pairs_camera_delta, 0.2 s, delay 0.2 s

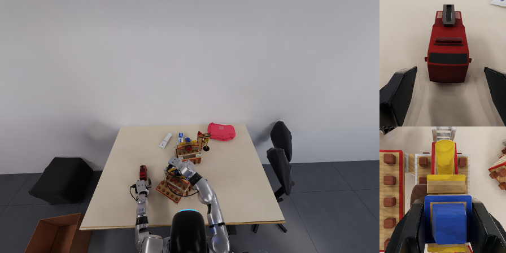R -78 277 899, -44 42 79, 50 -62 61, 31. L -312 365 1005, -24 -48 84, 97 -17 18, 67. Camera 1004, 1 -70 -72

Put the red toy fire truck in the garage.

R: position x=-3 y=+0 z=-2 rotation rx=-0.1 ry=-0.7 rz=+0.1 grip=-31 | L: position x=-1 y=-5 z=+6 rotation rx=+0.3 ry=+0.2 rz=+0.1 grip=+1
